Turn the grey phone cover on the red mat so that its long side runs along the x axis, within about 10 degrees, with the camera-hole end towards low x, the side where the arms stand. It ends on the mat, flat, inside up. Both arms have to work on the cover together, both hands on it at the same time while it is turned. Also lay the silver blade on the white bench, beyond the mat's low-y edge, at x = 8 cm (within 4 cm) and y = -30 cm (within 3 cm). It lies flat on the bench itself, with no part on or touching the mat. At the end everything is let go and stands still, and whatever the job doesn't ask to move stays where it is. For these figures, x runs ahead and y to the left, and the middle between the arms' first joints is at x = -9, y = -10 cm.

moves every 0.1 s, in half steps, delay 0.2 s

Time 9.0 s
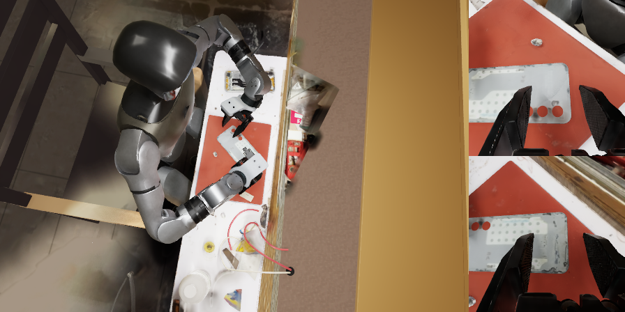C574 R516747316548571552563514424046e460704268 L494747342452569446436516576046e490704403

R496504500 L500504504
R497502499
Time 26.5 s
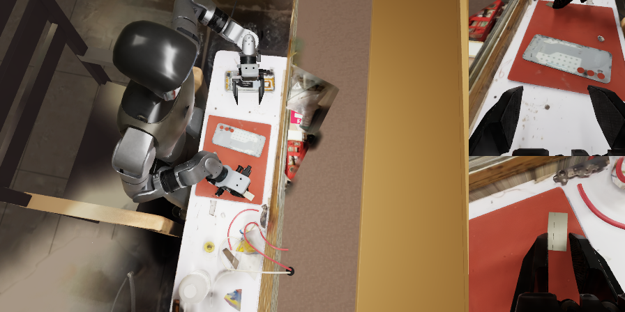C574 R508753296561571465450500413018e439723294 L511738361504554416400500496063e471693415

R497502499499500503483
R497478499
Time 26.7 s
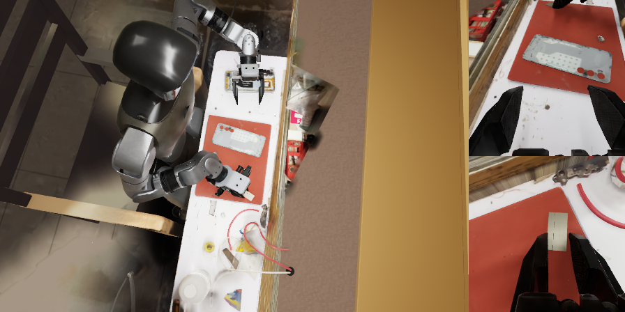C574 R508753296561571465450501413018e439723294 L511738361504554416400500496063e471693415

R497454499
R503456503
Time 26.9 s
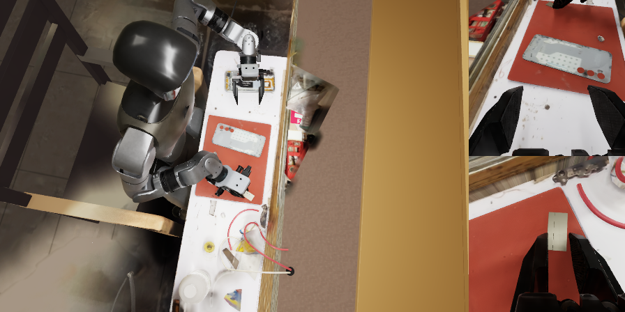C574 R508753295561571464449499414018e439723294 L511738361504554416400500496063e471693415

R510470509504496494490
R508486509504498494490
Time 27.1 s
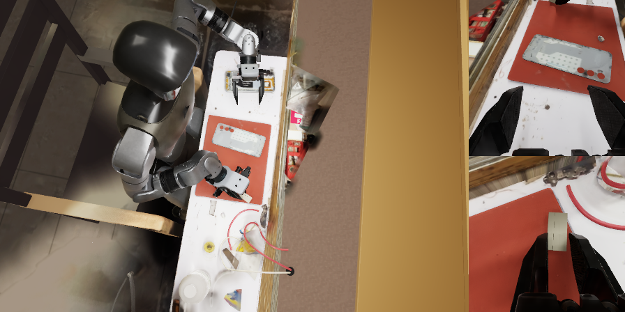C574 R507750294558572462449496414018e440723294 L511738361504554416400500496063e471693415

R510488509504498494490
R510488509504498494490
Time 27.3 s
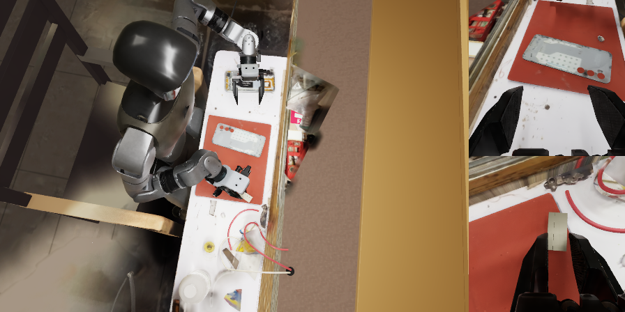C574 R507749294558572462449496414018e440723294 L511738361504554416400500496063e471693415

R510490509504498494490
R508492508504498494490
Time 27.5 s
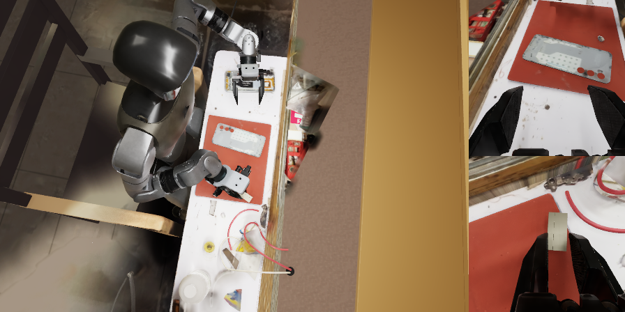C574 R507748294558572462449496414018e440723294 L511738361504554416400500496063e471693415

R507494506
R503496503
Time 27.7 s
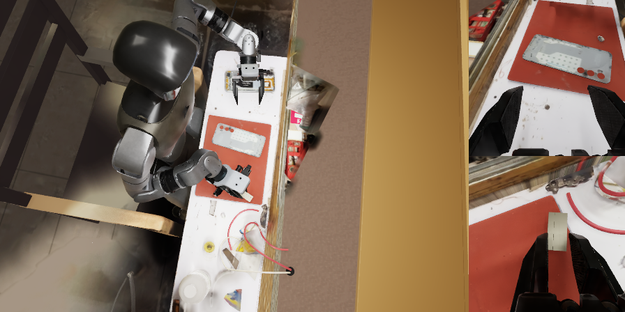C574 R507748295559571463449498414018e440723294 L511738361504554416400500496063e471693415

hold
hold
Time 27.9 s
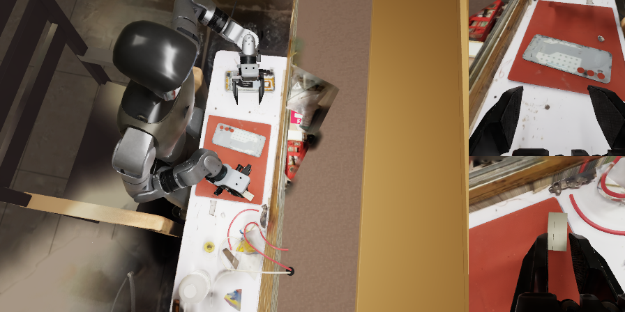C574 R508747295560571464449499414018e440723294 L511738361504554416400500496063e471693415

R478486485498492501490
R455472472499484503490
R446466465499480503490
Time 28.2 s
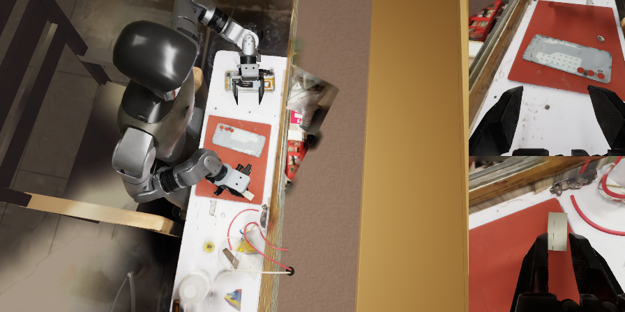C574 R508747295561571464450500414018e440722293 L511738361504554416400500496063e471693415

R443474464503478501490
R439484461502478499490
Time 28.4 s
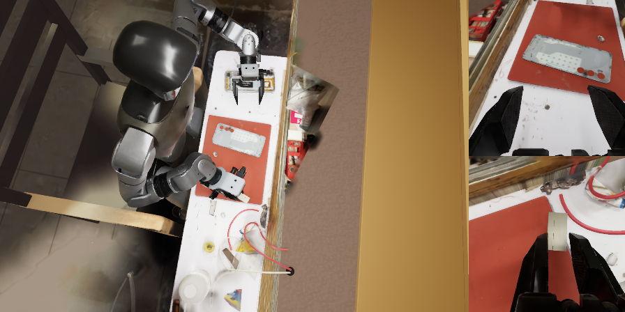C574 R503745292562571466454498411018e436721290 L511738361504554416400500496063e471693415

R438492457500480500490
R445494458503482497490
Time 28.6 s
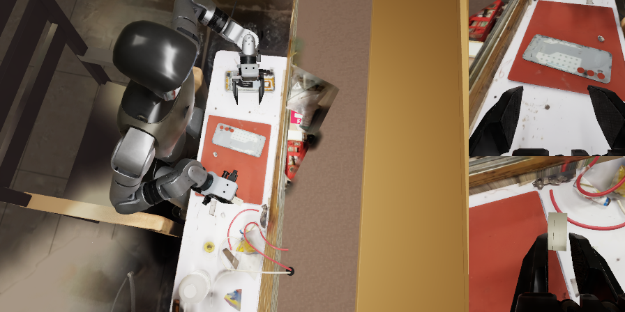C574 R497743289563572471461498408018e430717285 L511738361504554416400500496063e471693415

R449498452499482494490
R451502452496484495490
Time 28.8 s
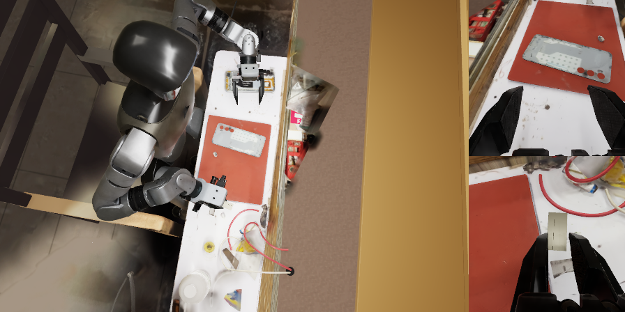C574 R491743286564573477467499406018e421710281 L511738361504554416400500496063e471693415

R474496461494490492490
R485506465493492494490e482458488
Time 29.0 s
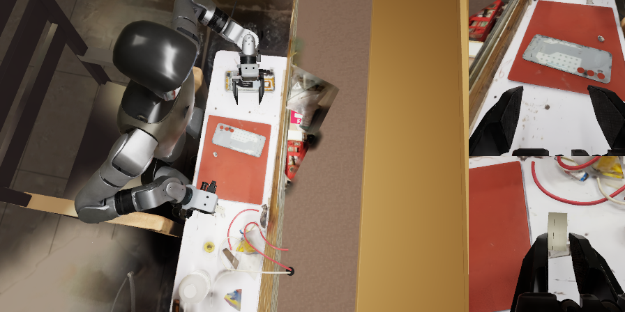C574 R485744283565574482472501404018e415703279 L511738361504554416400500496063e471693415

R484518472495492498490e491468489
R478528475496492502490
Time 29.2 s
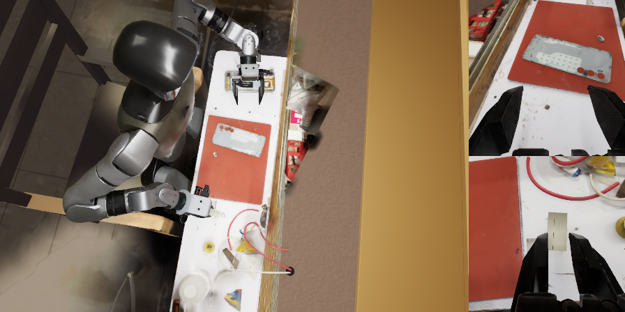C574 R483744281568572484476501403018e411698279 L511738361504554416400500496063e471693415

R480526478496494502490
R482522479494494502490
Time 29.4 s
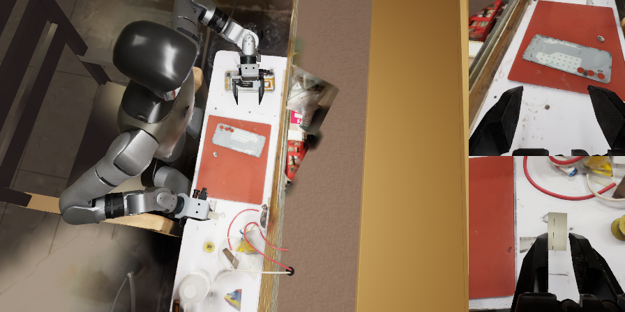C574 R482745279569571486479501402018e410695278 L511738361504554416400500496063e471693415

R481518482494494502490
R481516482495496504490
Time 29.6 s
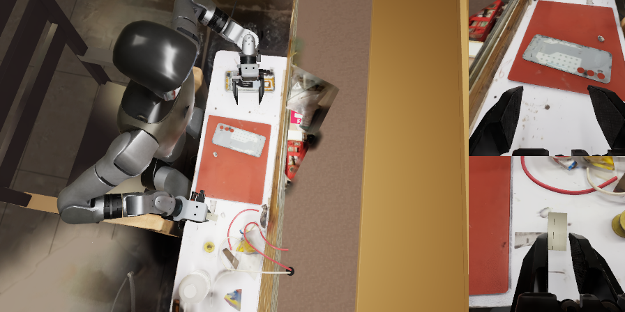C574 R481747278569571487480501402018e410695278 L511738361504554416400500496063e471693415

R481516482495496504490
R484516483497496503490
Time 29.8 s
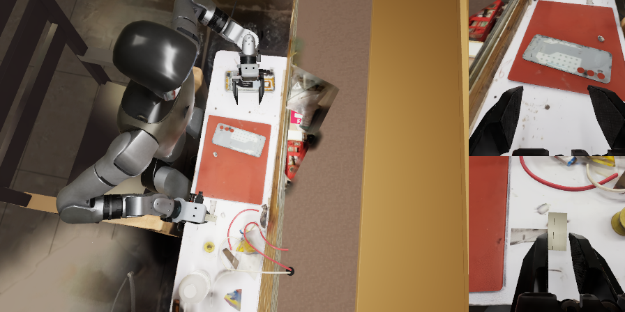C574 R480748278570571488482501402018e410694278 L511738361504554416400500496063e471693415

R484516483494496502490
R486512487
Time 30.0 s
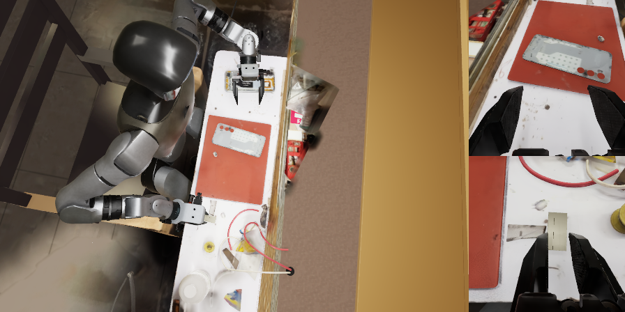C574 R479750277570571489484501401018e409694278 L511738361504554416400500496063e471693415

R488508488
R489504490
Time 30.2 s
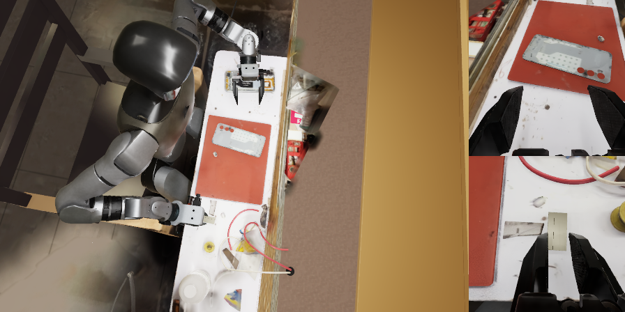C574 R479751276570571490485501401018e409694278 L511738361504554416400500496063e471693415

R491504489
R491504489
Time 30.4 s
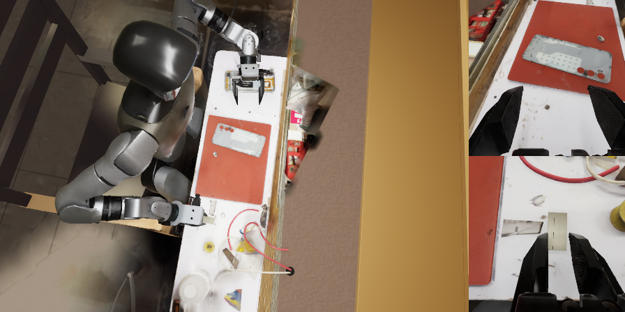C574 R479751276570570490485500401018e409694279 L511738361504554416400500496063e471693415

R491504489
R493502490
R495500493
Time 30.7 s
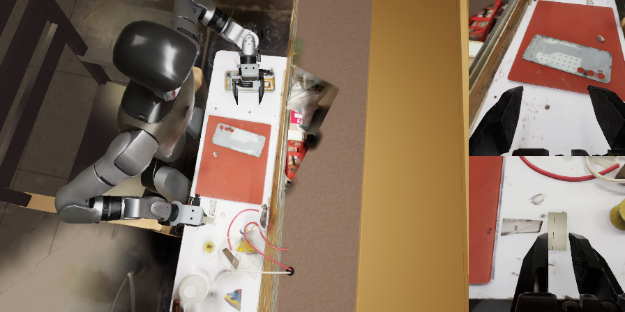C574 R478751276570571490485500401018e409694279 L511738361504554416400500496063e471693415

R498500496
hold
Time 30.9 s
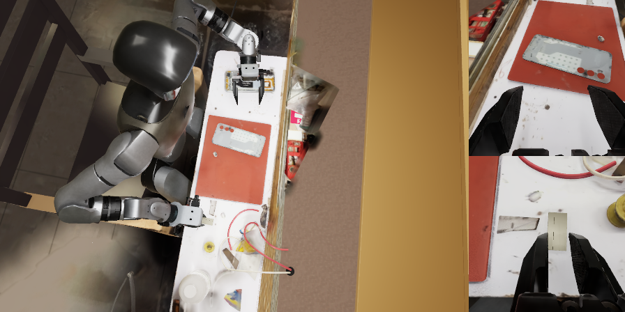C574 R478751275569571489485499401018e409693279 L511738361504554416400500496063e471693415

hold
R500506500
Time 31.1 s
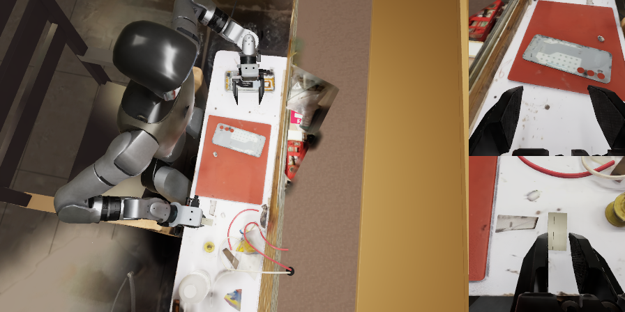C574 R477751275569571489485499401018e409693279 L511738361504554416400500496063e471693415

R500512500
R501516502
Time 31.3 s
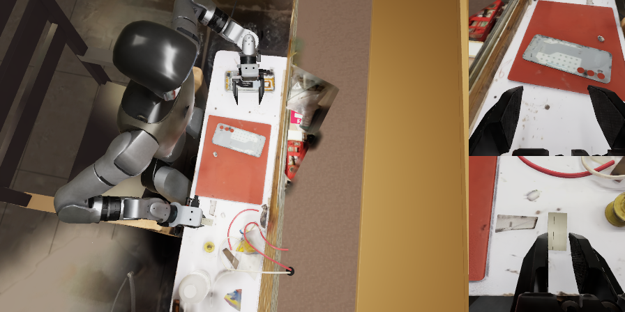C574 R477751275569571489485499401018e409693279 L511738361504554416400500496063e471693415

R502516504
R502514504
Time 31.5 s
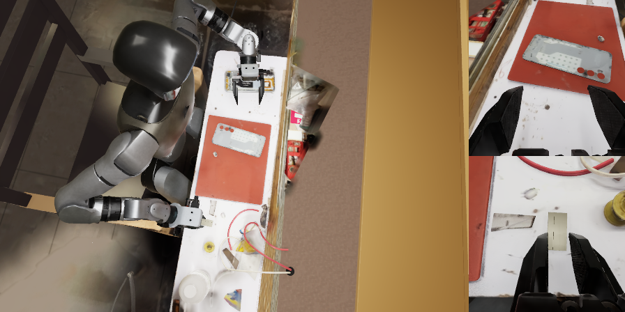C574 R477752274569571488485498401018e409694279 L511738361504554416400500496063e471693415

R500514504
R495516504
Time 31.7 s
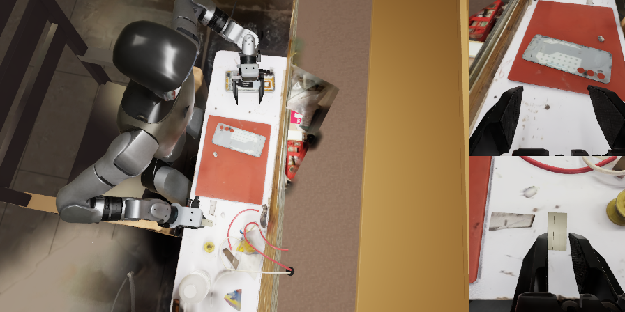C574 R478753274570571488485498401018e409695279 L511738361504554416400500496063e471693415

R500500500500500500490
R500500500
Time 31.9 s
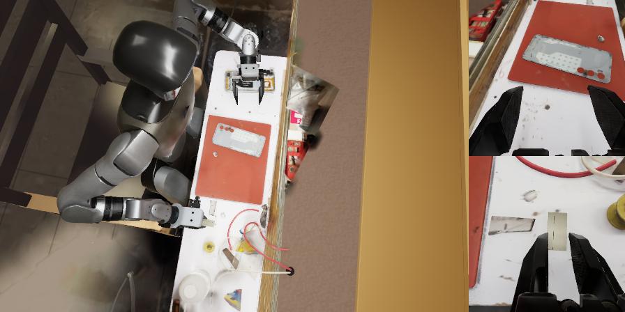C574 R479753274571570488485498401018e409695279 L511738361504554416400500496063e471693415

hold
hold
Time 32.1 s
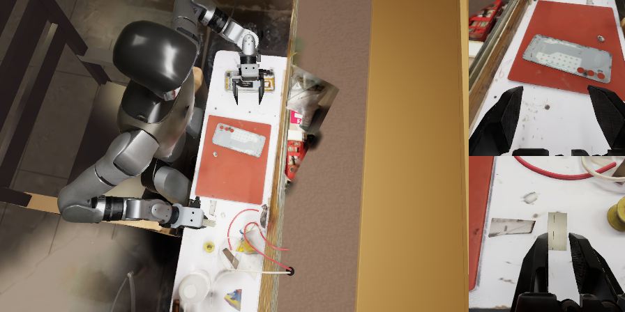C574 R479753274571569488485498401018e410696279 L511738361504554416400500496063e471693415

R499502503500500500519
R499502503500500500519
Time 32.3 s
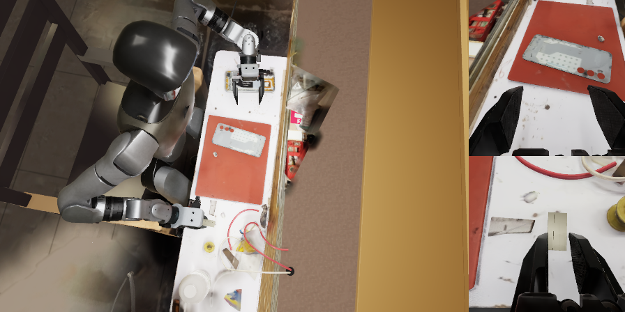C574 R479753274571569488486497401018e410696279 L511738361504554416400500496063e471693415

R499502503502500499515
hold
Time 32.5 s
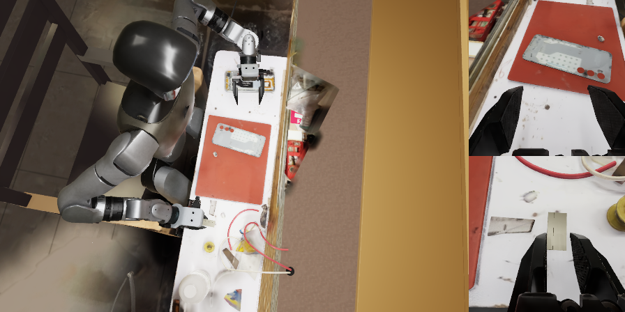C574 R479753274571569488486497401027e410696279 L511738361504554416400500496063e471693415

hold
hold
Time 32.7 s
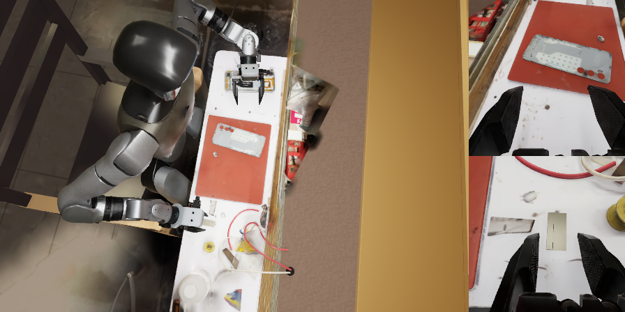C574 R479753274571569488485497401035e410696279 L511738361504554416400500496063e471693415

hold
R498478501
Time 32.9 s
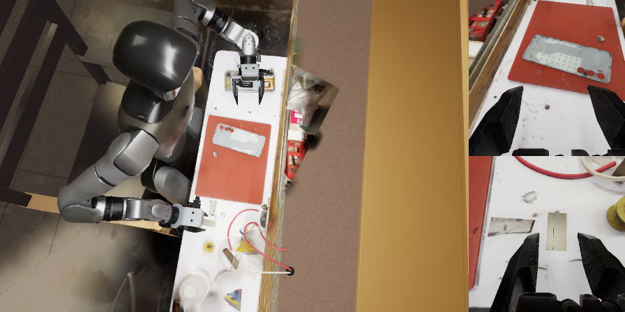C574 R479753274571569488485498401035e410696279 L511738361504554416400500496063e471693415

R498456501
R490424502
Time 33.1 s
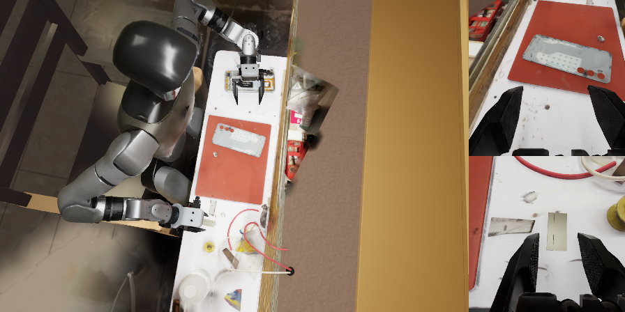C574 R479753274571569488485498401035e409695279 L511738361504554416400500496063e471693415

R484406503
R488432503
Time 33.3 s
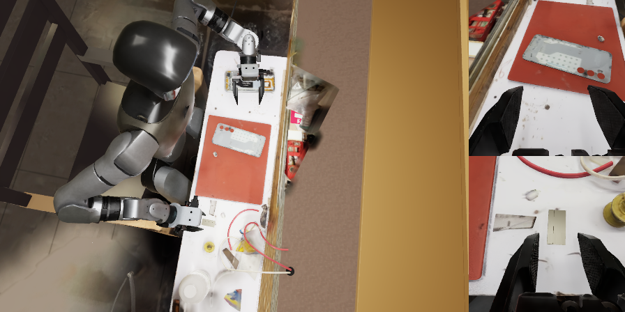C574 R477751275570571488486498401035e409693279 L511738361504554416400500496063e471693415

R511458500499500492500
R518482497499500492500
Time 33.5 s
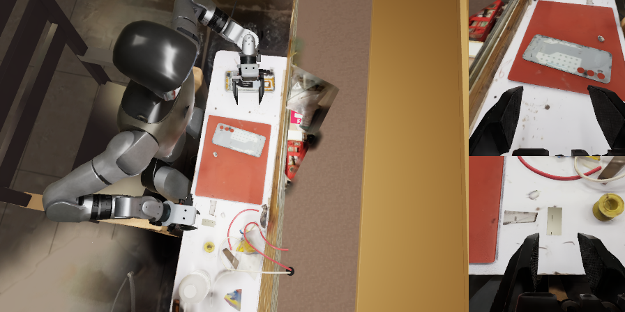C574 R473744275568572488485498401035e406685279 L511738361504554416400500496063e471693415

R510492498
R506494499
